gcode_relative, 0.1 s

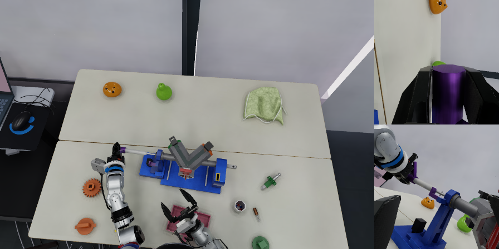R 253 44 150, 66 66 37, 50 -75 43, 81. L 440 272 136, 94 18 -30, 31 -1 95, 22. Camera 39 -18 1109, 47 3 -88, 6 -100 0

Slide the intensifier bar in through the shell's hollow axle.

T1 G91 G1 X0.0 Y0.0 Z0.0 A0.0 B0.0 C0.0 S81.8
T2 G91 G1 X-0.4 Y-2.8 Z0.5 A0.0 B0.0 C0.0 S0.0
